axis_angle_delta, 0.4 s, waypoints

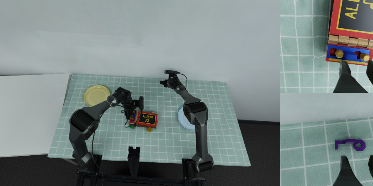R 555 -173 52, 53 -7 -84, -10 -99 2, 32. L 282 81 102, -1 -17 -99, -100 -1 1, 33. Camera -141 30 1025, 53 1 -85, 6 -100 3

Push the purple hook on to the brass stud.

right position: 1.0 -0.1 0.8; rotation: 0.38 -0.92 0.00 3.1; gripper: 3.2
left gripper: 3.4
